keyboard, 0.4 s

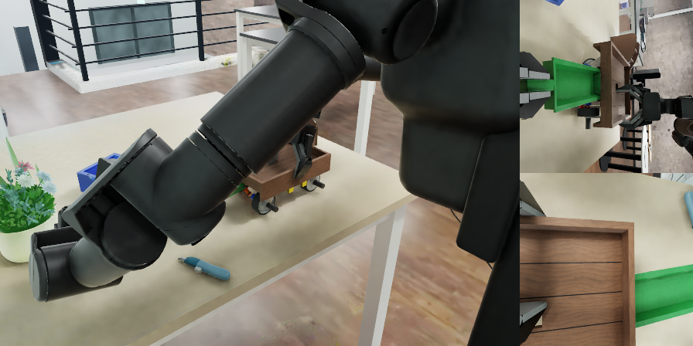R 56 470 891, -24 94 -22, -66 1 76, 84. L -180 480 730, 65 25 72, 74 2 -67, 14. Camera 551, 0 47 88, 100 0 0

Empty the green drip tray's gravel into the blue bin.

R> x14 L> w11 e2 x14
